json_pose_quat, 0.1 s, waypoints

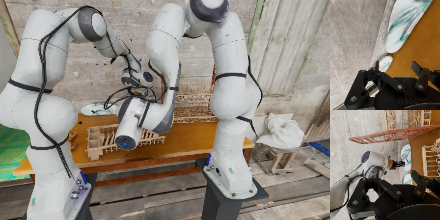R 284 18 239, 98 -19 -1, 1 12 -99, 88. L 649 84 144, 68 36 -64, -56 -31 -77, 88. Camera -465 33 535, 90 -18 -40, -19 -98 0
{"right": {"position": [0.284, 0.018, 0.239], "rotation": [0.480, -0.419, 0.573, -0.516], "gripper": 0.088}, "left": {"position": [0.649, 0.084, 0.144], "rotation": [0.363, -0.778, 0.462, -0.223], "gripper": 0.088}}

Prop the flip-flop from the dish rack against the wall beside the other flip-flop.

{"done": true}
